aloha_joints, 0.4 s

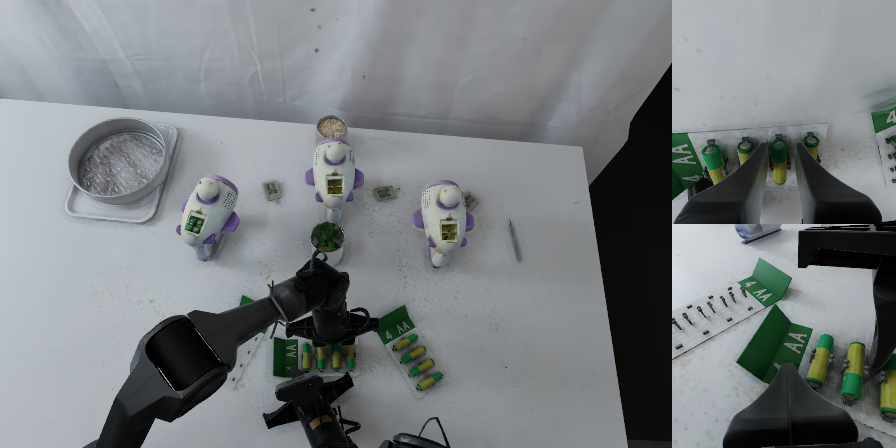R joints 80 122 -39 54 -47 -11, 209 49 12, 71 43 -55, 52 -85 0, 0. L joints -46 124 -88 -15 59 -42, 268 -19 23, -17 -13 -98, 12 -99 11, 23. Camera 14 -20 1003, 46 2 -89, 9 -100 2
[-0.811, 2.159, -1.530, -0.260, 1.030, -0.735, 0.23, 1.397, 2.122, -0.680, 0.942, -0.828, -0.184, 0.00]

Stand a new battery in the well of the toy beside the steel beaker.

[-0.811, 2.161, -1.506, -0.260, 0.999, -0.735, 0.22, 1.398, 2.143, -0.677, 0.941, -0.819, -0.177, 0.00]
